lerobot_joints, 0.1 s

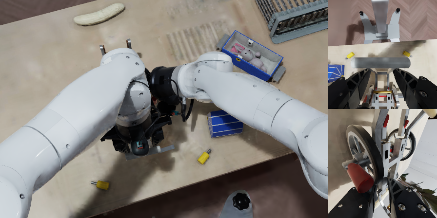R joints -21 -70 -14 -45 -40 -27 -4, 618 -16 56, 42 64 -65, 0 71 70, 19. L joints -6 -80 29 -67 -12 -40 -68, 433 10 122, -19 0 -98, 1 100 0, 52. Camera 175 26 1003, 35 -9 -93, -26 -97 0
{"right_j1.pos": -21.0, "right_j2.pos": -69.5, "right_j3.pos": -14.4, "right_j4.pos": -45.3, "right_j5.pos": -40.1, "right_j6.pos": -26.5, "right_j7.pos": -3.8, "right_grip.pos": 22, "left_j1.pos": -6.0, "left_j2.pos": -80.0, "left_j3.pos": 29.1, "left_j4.pos": -66.7, "left_j5.pos": -12.0, "left_j6.pos": -40.4, "left_j7.pos": -68.4, "left_grip.pos": 58}

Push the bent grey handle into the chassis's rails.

{"right_j1.pos": -21.0, "right_j2.pos": -69.5, "right_j3.pos": -14.5, "right_j4.pos": -45.4, "right_j5.pos": -40.2, "right_j6.pos": -26.7, "right_j7.pos": -3.8, "right_grip.pos": 4, "left_j1.pos": -5.9, "left_j2.pos": -80.3, "left_j3.pos": 29.2, "left_j4.pos": -65.8, "left_j5.pos": -11.8, "left_j6.pos": -40.7, "left_j7.pos": -68.3, "left_grip.pos": 42}
